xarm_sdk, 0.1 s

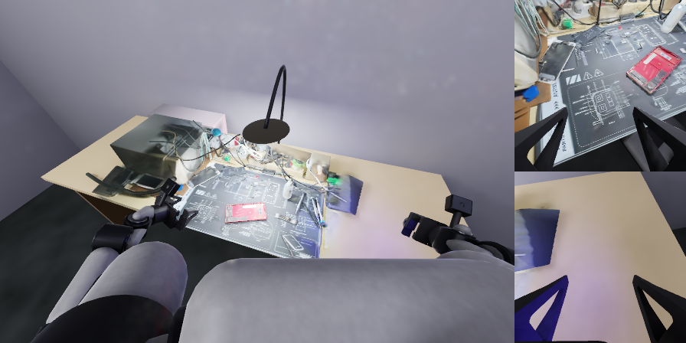R 313 -433 132, 61 -34 -71, -49 -87 -1, 89. L 423 308 80, 64 -47 -61, -59 -81 0, 89. Base. Camera 63 61 632, 69 0 -72, 0 -100 1
right.set_servo_cartesian([313.1, -432.6, 132.4, -179.5, -44.5, -30.0])
right.set_gripper_position(843)
left.set_servo_cartesian([423.5, 308.4, 80.3, 179.6, -52.7, -35.8])
left.set_gripper_position(844)
base.move(0.0, 0.0, 0.0)

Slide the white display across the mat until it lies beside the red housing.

right.set_servo_cartesian([313.1, -432.7, 132.2, -179.5, -44.5, -30.0])
right.set_gripper_position(841)
left.set_gripper_position(850)
base.move(8.5, -6.1, 0.3)
